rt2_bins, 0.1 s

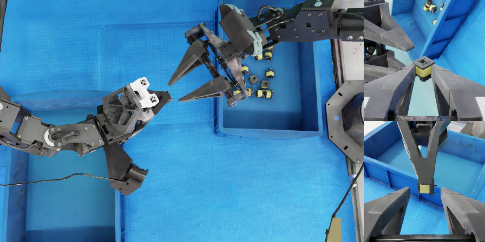R 17 -10 228, -50 83 -24, 86 52 0, 31. L -3 21 221, 44 -74 -51, -25 44 -86, 13. Camera -163 9 802, 21 -4 -98, 0 -100 4

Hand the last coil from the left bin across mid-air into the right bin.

0 127 130 127 128 128 128 123 128 128 128 128 128 129 255
